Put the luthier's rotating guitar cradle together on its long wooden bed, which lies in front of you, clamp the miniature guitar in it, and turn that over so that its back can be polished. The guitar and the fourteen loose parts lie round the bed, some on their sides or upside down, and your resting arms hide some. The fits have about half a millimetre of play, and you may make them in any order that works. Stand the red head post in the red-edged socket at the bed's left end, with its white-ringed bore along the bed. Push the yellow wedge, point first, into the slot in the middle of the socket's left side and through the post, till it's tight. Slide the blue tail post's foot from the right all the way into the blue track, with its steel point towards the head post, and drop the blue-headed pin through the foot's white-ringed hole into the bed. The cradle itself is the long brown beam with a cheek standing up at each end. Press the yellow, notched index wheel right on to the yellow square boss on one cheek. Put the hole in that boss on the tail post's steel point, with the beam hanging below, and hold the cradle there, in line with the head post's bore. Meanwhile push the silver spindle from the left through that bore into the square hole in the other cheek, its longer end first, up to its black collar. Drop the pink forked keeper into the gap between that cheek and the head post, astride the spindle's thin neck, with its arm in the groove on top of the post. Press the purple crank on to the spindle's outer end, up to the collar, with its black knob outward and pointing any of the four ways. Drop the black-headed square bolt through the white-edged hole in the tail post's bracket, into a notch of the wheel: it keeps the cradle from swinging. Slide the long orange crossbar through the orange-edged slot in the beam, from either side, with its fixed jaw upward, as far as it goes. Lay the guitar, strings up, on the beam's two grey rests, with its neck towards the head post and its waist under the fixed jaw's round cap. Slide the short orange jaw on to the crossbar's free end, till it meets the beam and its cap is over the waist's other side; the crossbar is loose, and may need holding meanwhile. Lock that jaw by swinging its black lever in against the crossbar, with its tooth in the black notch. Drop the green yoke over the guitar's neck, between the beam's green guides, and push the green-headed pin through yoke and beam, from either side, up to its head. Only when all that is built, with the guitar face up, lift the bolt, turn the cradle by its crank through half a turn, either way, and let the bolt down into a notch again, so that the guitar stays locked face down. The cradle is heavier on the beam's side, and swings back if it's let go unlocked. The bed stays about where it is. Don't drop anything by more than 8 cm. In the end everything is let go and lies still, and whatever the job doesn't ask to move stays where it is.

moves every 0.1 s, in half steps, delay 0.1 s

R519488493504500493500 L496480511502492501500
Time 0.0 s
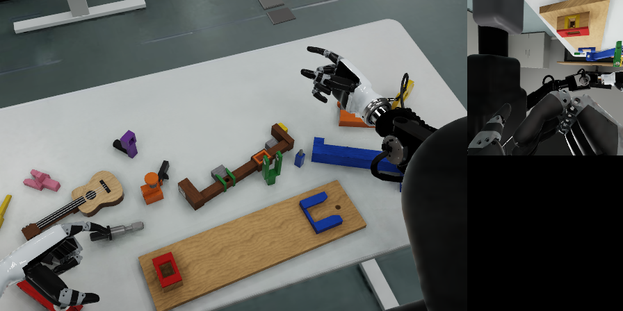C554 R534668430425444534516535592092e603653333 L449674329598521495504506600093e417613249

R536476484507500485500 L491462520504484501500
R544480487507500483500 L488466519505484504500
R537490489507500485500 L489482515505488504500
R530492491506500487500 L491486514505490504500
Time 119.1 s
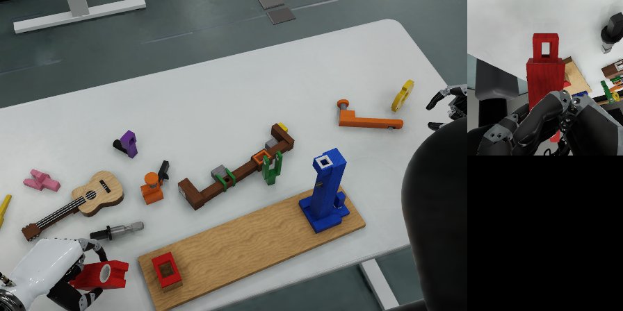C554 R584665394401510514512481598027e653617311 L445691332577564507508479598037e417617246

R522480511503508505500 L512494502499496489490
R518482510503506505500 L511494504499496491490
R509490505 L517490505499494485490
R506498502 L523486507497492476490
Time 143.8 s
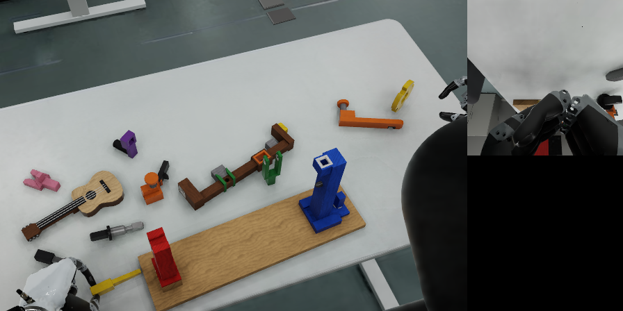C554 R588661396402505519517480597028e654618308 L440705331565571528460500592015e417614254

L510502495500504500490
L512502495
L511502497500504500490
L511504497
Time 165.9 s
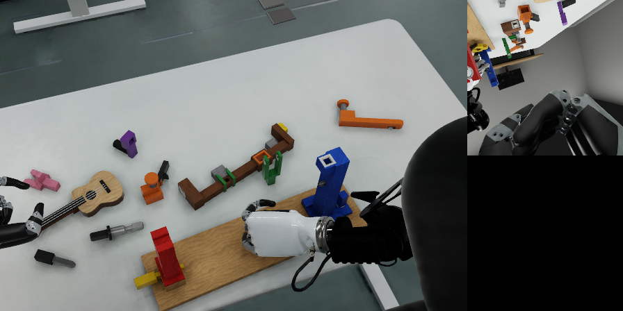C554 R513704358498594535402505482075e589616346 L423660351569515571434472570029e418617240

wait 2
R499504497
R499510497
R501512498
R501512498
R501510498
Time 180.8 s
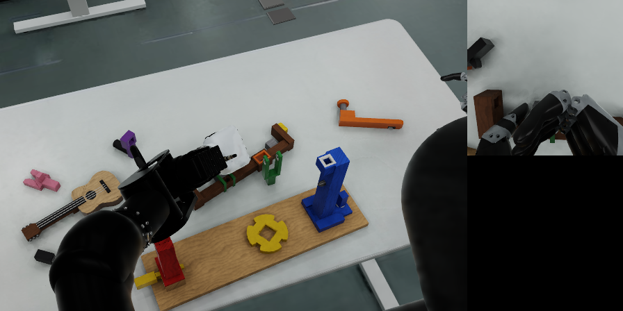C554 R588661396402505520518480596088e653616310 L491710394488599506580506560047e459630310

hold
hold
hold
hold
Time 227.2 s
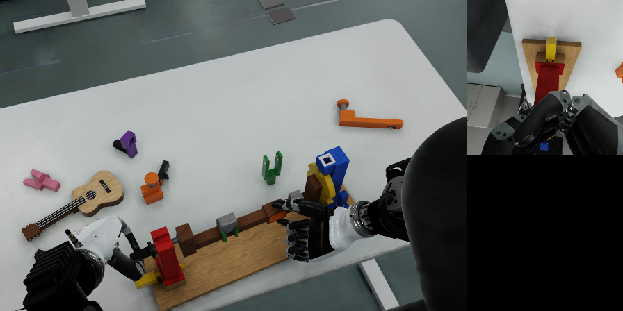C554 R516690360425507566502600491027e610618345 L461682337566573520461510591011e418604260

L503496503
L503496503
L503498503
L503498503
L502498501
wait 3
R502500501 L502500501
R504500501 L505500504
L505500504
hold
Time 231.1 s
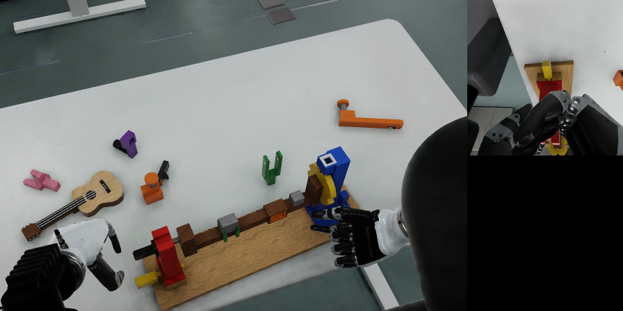C554 R533687354417508555511599502037e623608340 L453684335556582511475504597034e418601256

R529488503505498497500 L495506509504508508500
R530490503505498497500 L492510506502506507500
R529490503505498497500 L494512505503506505500
R528490505504498499500 L492512506502506507500
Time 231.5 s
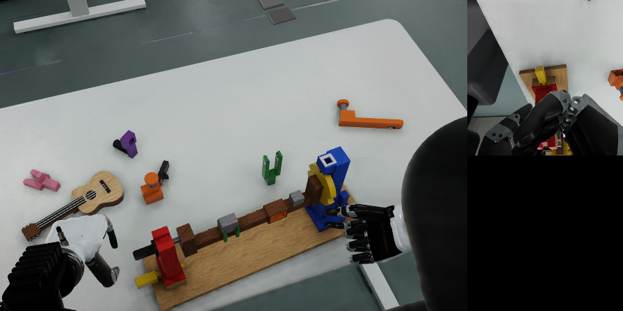C554 R539684354416508553513599506037e628605337 L450685337551585511480499598034e418601257

R524492503504498499500 L494510505500506506500
R525492506507498498500 L492512506502506507500
R528492505509496497500 L489514509504506508500
R529492507511496497500 L487516508501508509500
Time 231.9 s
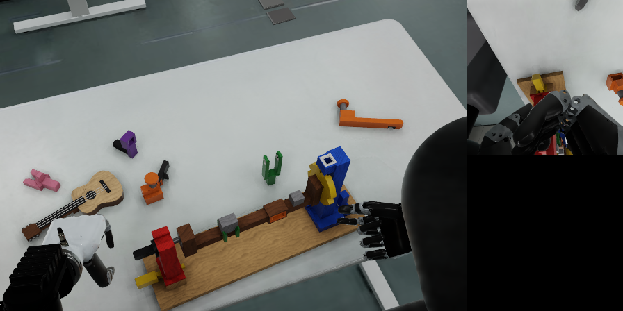C554 R545683355414507551515598512037e632603333 L448688338547588511484497599034e418602259

R527492507511496499500 L487516508501508509500
R527492507511496499500 L486516510503508509500
R529494507511496497500 L486516510503506509500
R527496508513496498500 L483512507503506511500
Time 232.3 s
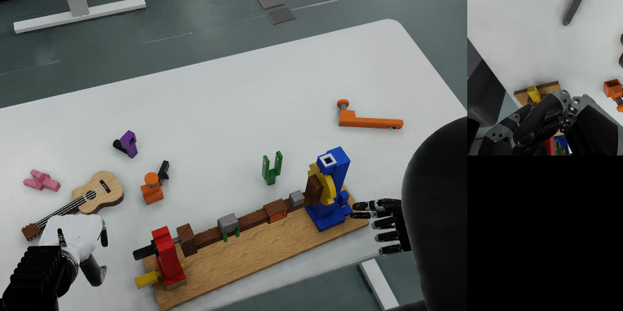C554 R550682356412504548516597520037e636601330 L445690340542590510489494599034e418603260

R522500511515496499500 L477508505503504516500
R522502511518496497500 L473506504505504516500
R522504511518496497500 L478508503505504516500
R518506510518496497500 L475508505503504516500
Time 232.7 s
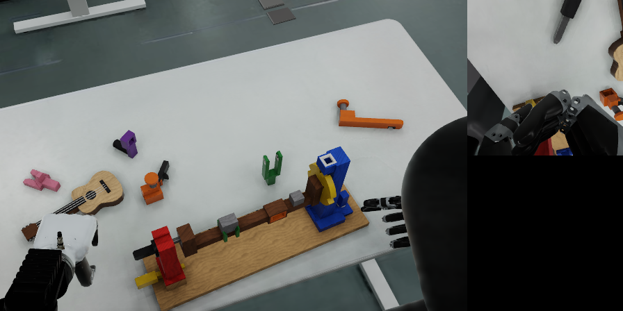C554 R554681358411500545516593532037e639601327 L439692341531594512493490599034e418604261

R515508511518496497500 L477508505503506516500
R515510513518496497500 L475508505505504518500
R513510512515496499500 L480508504503504516500
R513510512518496497500 L481508507501506515500
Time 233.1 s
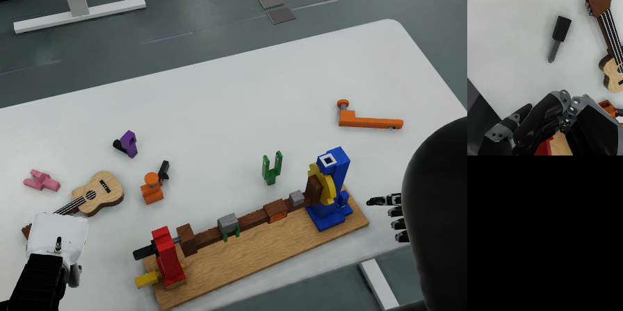C554 R557682361409496541517588545037e639602327 L434693341519597513497487599034e418605262

R513510512520496498500 L477510507501508517500
R515512513518496495500 L479512508501508517500
R513512512514496496500 L483510507501506515500
R511510512514498496500 L483512507500506513500
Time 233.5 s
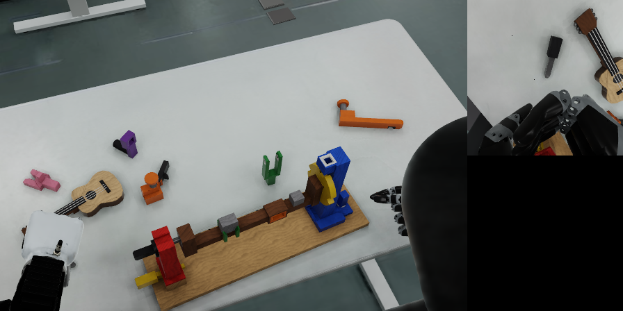C554 R560684364407492537517579559037e639604328 L428695343507599514504486599034e418606264

R511508512513498498500 L479514508500508513500
R513508512514498496500 L479514508500508513500
R513508512514498496500 L481514508500506513500
R511508512514498496500 L481514508500506513500
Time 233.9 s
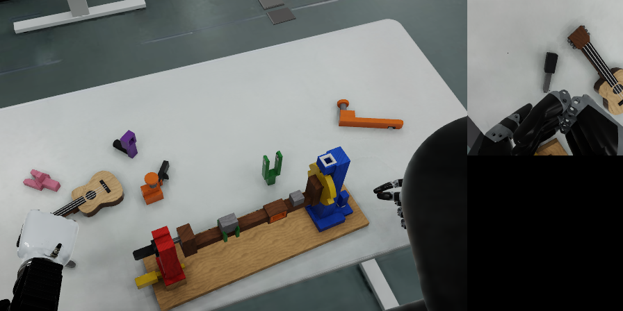C554 R561684367407490535517573566037e639605328 L423697344499599514510486599034e418607266

R508508509507498498500 L489510507500504506500e499516497
R511508512509498497500 L487506506499504508500e497516495
R515506518514500494500e508514494 L476514497498504514500
R519506521517500493500e511518493 L472510502499504516500
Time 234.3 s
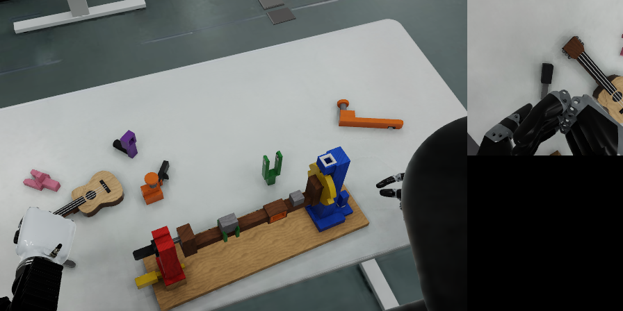C554 R563685370406489532518565574037e639607329 L419699345490598514515487598034e418610267

R522508522516500495500 L475508507501506517500
R522504524516500495500 L480510510503506518500
R520498523517500493500 L486512510503506516500
R519496521517500493500 L490516512502506513500e501528503
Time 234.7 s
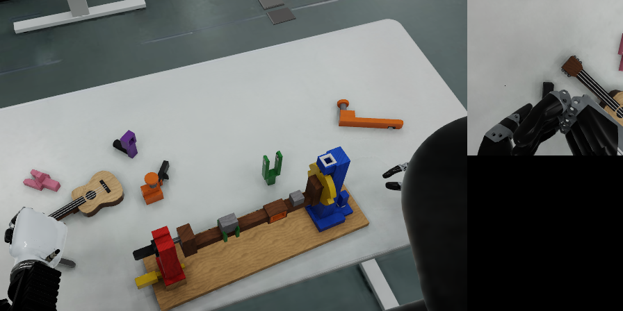C554 R567685374405489530519556581037e640609328 L414700347479597516519488597034e418612268

R521496521517500493500e512510487 L488516511504506514500e500530500
R516498516510500495500e515512486 L490522497499502508500
R519496512508502494500 L500512500
R519488514513500494500 L503502503
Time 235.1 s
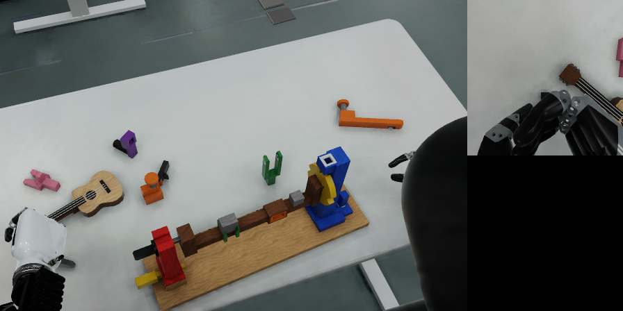C554 R570683378405490528521545587037e642610326 L411703348472594518523488597034e419616269

R517482518514498494500 L503500503
R517482518513498494500 L503500503
R517480518513500494500 L503500503e497510489
R514486515509500497500e514502483 L503500503e498512487
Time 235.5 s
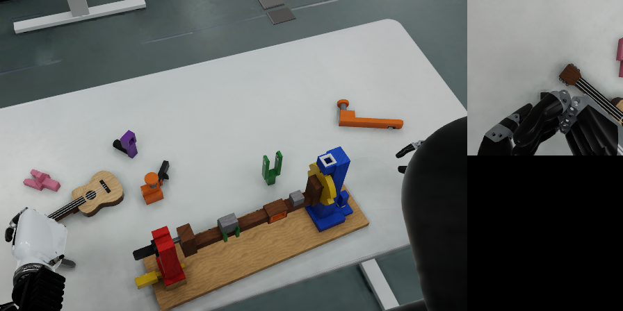C554 R573679381404492526522536591037e643609324 L412702350473594520523487596034e419616268

R515486513509500497500e516504482 L497508489
R521488513508502494500
R520482515511500493500 L500494506
R515478518513498494500 L501496504
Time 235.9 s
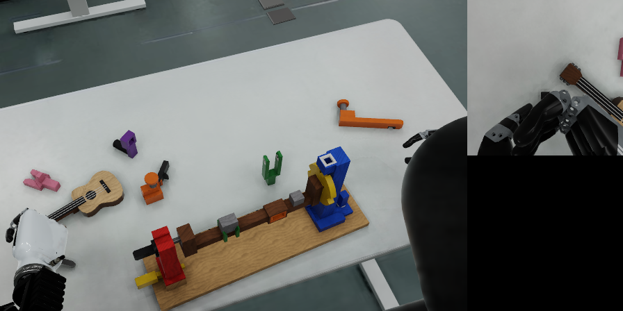C554 R575676383403493525522530593037e645608322 L412703348472594518523488597034e419617267

R517480518513500494500
R518480516510500495500
R512488510506500495500
R511488512508500496500 Le499508489
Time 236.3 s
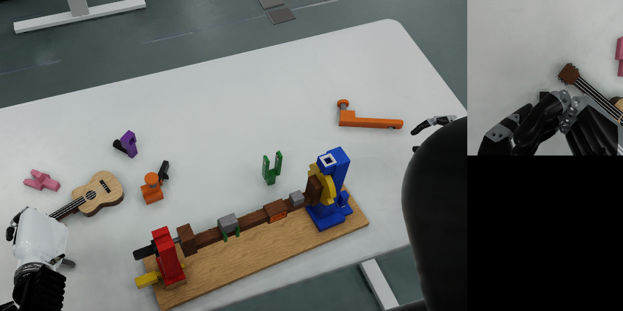C554 R578672386403495524522521595037e647607320 L412703349473594518523488597034e418618267

R514484515510500495500 Le497510489
R517482518513500494500e511502487 L499508491
R517484518511500493500e511504487
R520492515508502494500 L501496504
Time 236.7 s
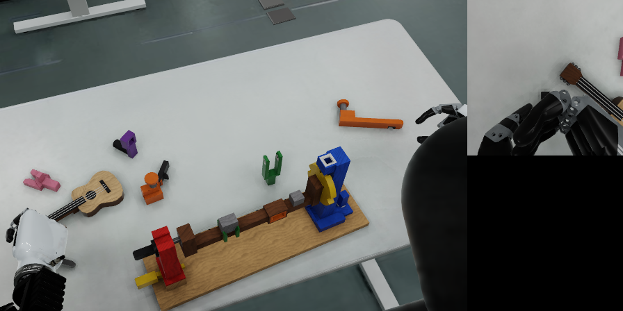C554 R580668389403497522521513597037e648606318 L412703348472594518523489597034e418618266

R515490513508500496500 L501496503
R511488512508498496500
R511488512510498495500
R509490511512500495500
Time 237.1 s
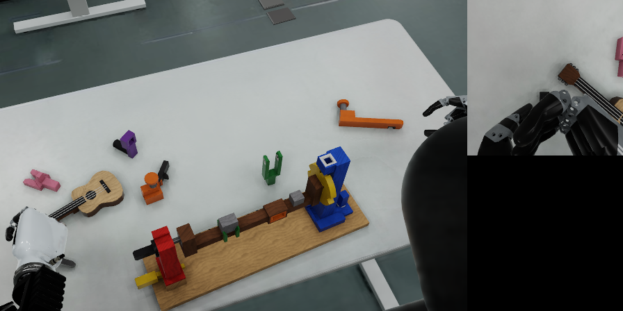C554 R583666392402499521521507597037e648606317 L412703349473594518523488597034e418618266

R509492511512500495500
R508496509510498495500
R508498509508500494500
R506498508506500495500
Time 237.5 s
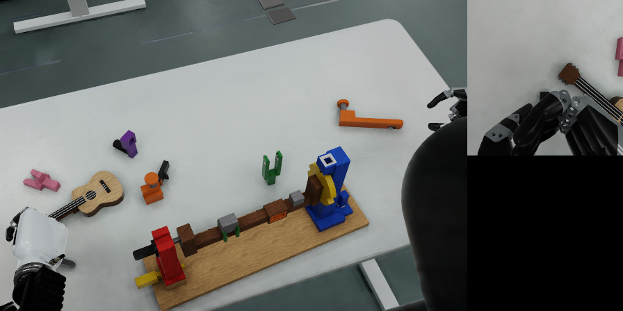C554 R584664394402501521521498598037e648607317 L412703348473594518523488597034e418619265

R504498508506498495500
R505498506507498498500 Le499508491
R505498504507500498500e506512495 Le499510491
R507500504508500496500e506512494 L498508493
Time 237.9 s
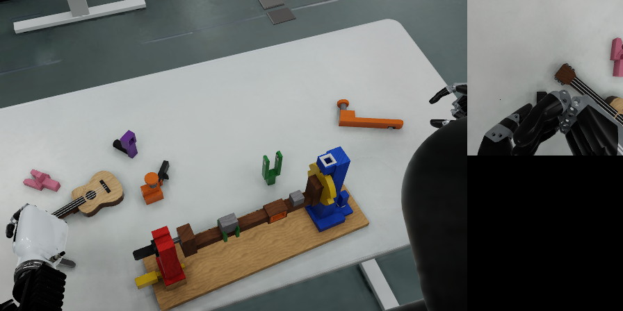C554 R584662395402502520519492598037e648607317 L412703348473594518523488597034e418619265

R514504502508500496500
R512500502508498496500 L500496506
R510496503508498496500 L501498504
R509496505509500497500
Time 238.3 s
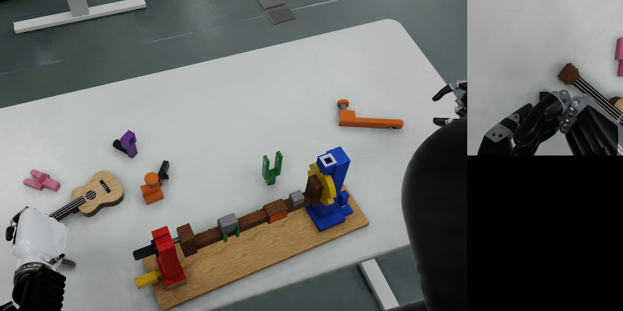C554 R586662396402503519518487597038e649608317 L412702349473594518523488597034e418619264

R511496506510500495500
R506500502506498495500
hold
Re504508493
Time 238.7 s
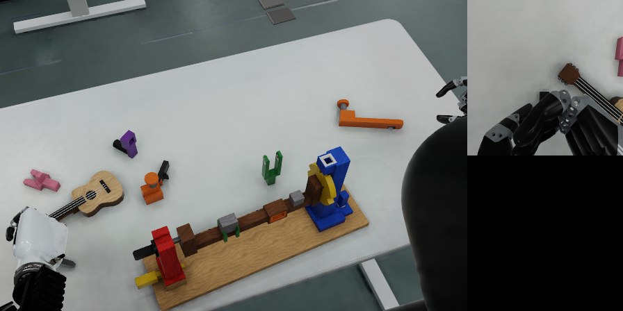C554 R588661396402504518517481597038e649609317 L412703349473594518523488597034e418620264

Re504508493
R507508498
hold
R497494501
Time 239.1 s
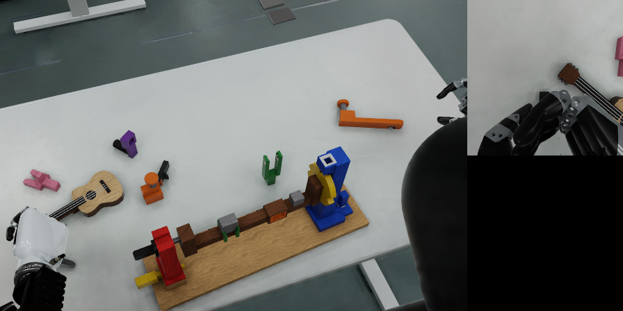C554 R588662396402505519517481597038e649609316 L412703349473594518523488597034e418620264

hold
hold
hold
hold
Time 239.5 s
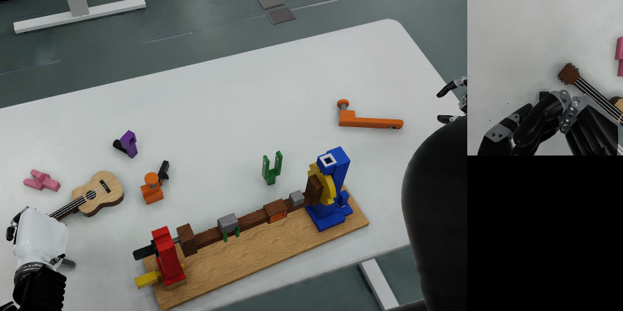C554 R588661396402505518517481597038e649609316 L412703349473594518523488597034e418620264

hold
L500504500
L497508501
L497510501
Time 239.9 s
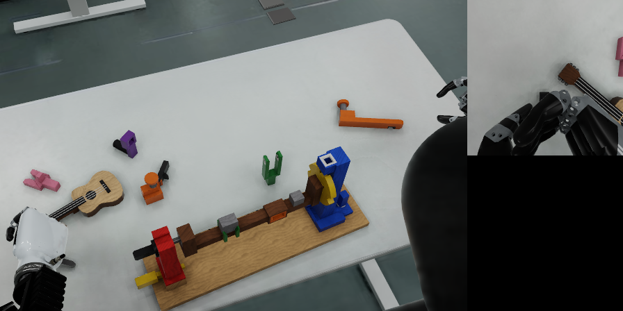C554 R588661396402505518517481597038e649609316 L411703349472594518523488597034e418620265

L500510500
L500510500
L499510502
L499510502
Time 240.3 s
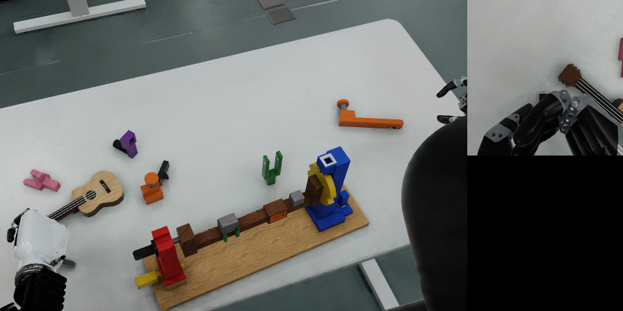C554 R588661396402505518517481597038e649609316 L411705349472594518523488597034e418621265

L500510500
L498510499
L498510499
L499510502
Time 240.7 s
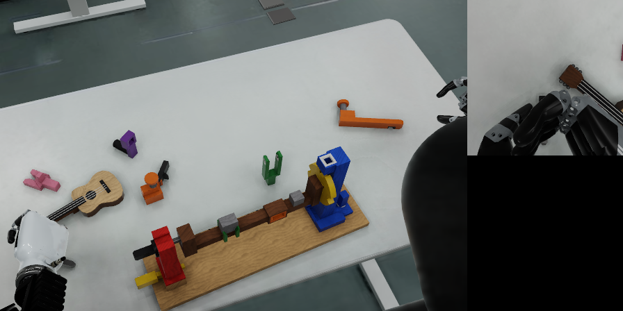C554 R588661396402505518517481597038e649609316 L411707349472594518523488597034e419623266

L499510502
L500510500
L500512500
L497512501
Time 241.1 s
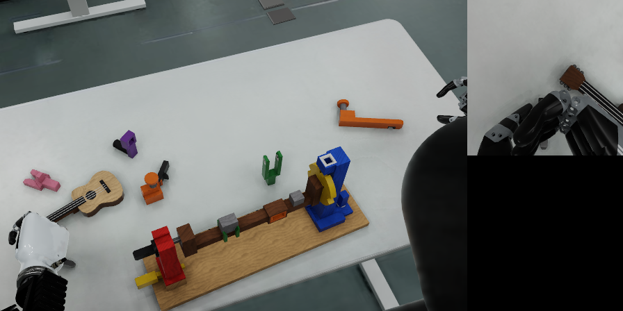C554 R588661396402505518517481597038e649609316 L410709350472594518523488597035e419624267

L497510501
L500510500
L500510500
L500506500
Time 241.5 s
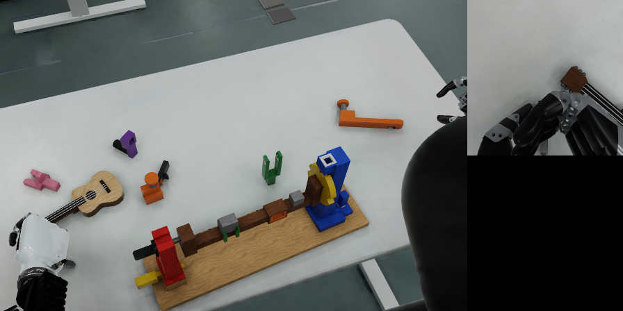C554 R588661396402505518517481597038e649609316 L410711350472594518523488597035e420625267

hold
hold
hold
L502502501500500500463
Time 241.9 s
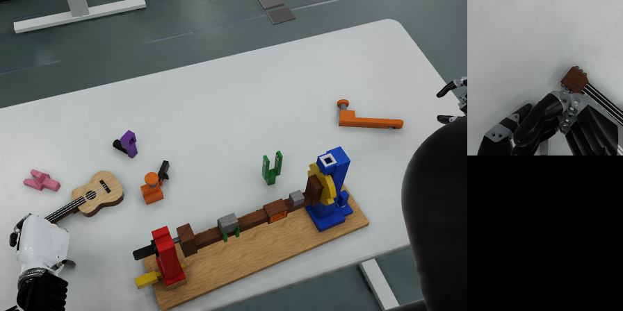C554 R588661396402505518517481597038e649609316 L410711350472594518523488597035e420626268

L500502500499500502463
L500500500499500502488
L501500498500500500488
L501500498500500500488
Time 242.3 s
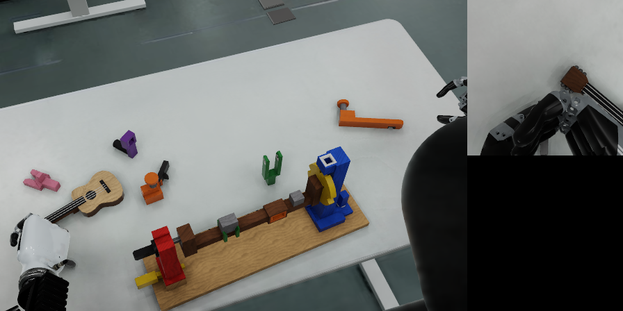C554 R588661396402505518517481597038e649609316 L410711350472594518523488597016e420625267

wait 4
L501476492495500494490
L503450484491500489490
L506426487488494479490
L511422485483488474490
L516424488486488472490
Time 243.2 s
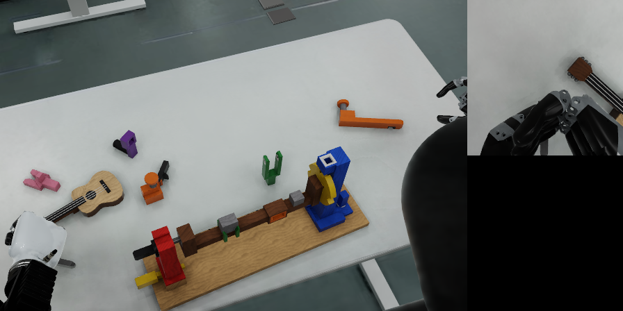C554 R588661396402505518517481597038e649609316 L413703346485599508519495598016e418617263

L518430491486488472490
L519440492484486472490
L523442493486486472490
L530448493486486472490
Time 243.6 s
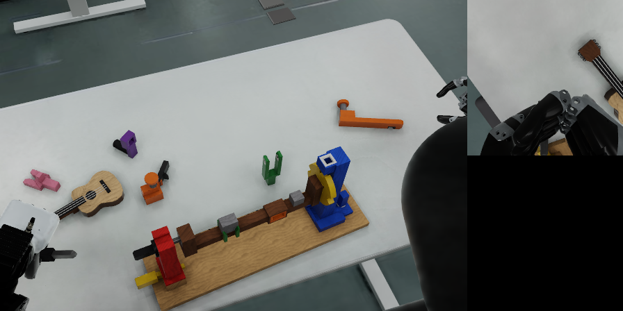C554 R588661396402505518517481597038e649609316 L419691341510599492508507599016e417607258

L533452494486486472490
L539458496486486472490
L539462496486484472490
L532470500490488480490
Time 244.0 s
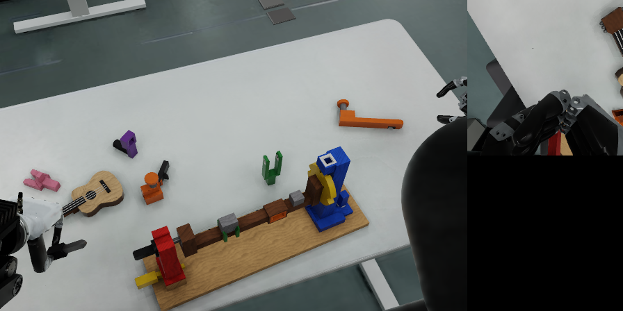C554 R588661396402505518517481597038e649609316 L428683338533593482499519598016e418604258

L525480502492492485490
L525484502494492487490
L524484503494492487490
L518490504497496491490
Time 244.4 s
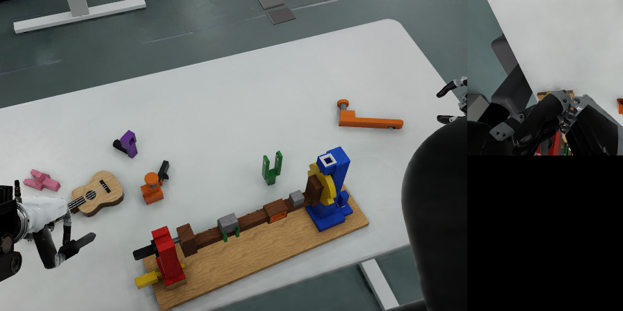C554 R588661396402505518517481597038e649609316 L433680337542588479496525597016e418603259

L518492504496494492490
L525490502495492490490
L529488503494494487490
L529488501494494486490
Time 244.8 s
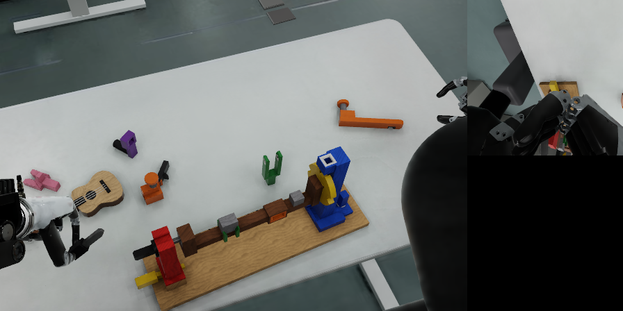C554 R588661396402505518517481597038e649609316 L437679337550584477493530595016e418603260

L518490504497494491490
L518492504496494492490
L524492503495492490490
L529492503494492487490
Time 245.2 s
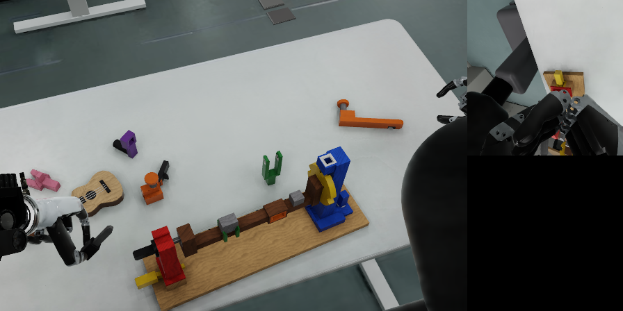C554 R588661396402505518517481597038e649609316 L442678336558578476491535593016e418604261

L529492503494492487490
L524492503497494491490
L522490503497496491490
L527488502495494488490
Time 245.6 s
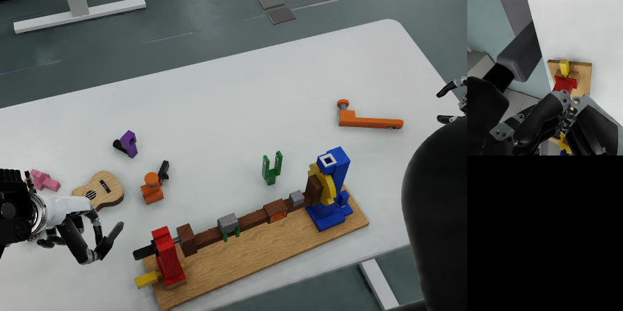C554 R588661396402505518517481597038e649609316 L447677335566572476489541591016e418604262

L529488503495494490490
L527490502495494490490
L529490501494494487490
L529488501493494489490
